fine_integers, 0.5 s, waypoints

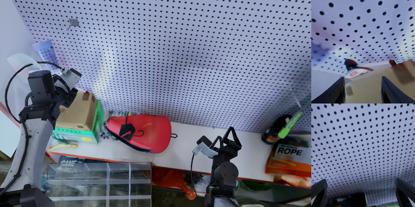R 372 -312 209, 95 -32 6, -11 -16 98, 92. L 542 288 299, 88 2 -48, -26 -82 -51, 47. Camera 17 -12 886, 60 -5 -80, -3 -100 4
37227,-31160,20860,14037,8196,11304,9155,54229,28770,29901,-23426,7215,-13859,4652

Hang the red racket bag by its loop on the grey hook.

37212,-31159,20861,14026,8196,11304,9170,46382,10068,24471,-23854,15629,-12140,4702
